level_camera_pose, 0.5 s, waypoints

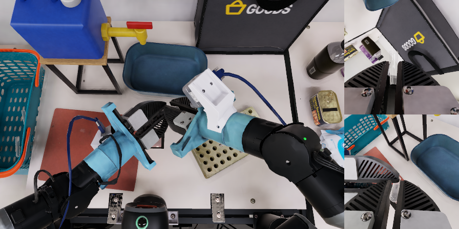R 4 474 149, -67 61 42, 66 23 72, 9. L -20 496 153, 66 23 71, -45 -64 62, 9. Camera 849, 0 96 28, 100 0 0
R501618287433561542566523572009 L495624288566523571455436562009

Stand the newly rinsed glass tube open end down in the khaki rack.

R501619287433561542566523572000 L495624288566523572455436562032
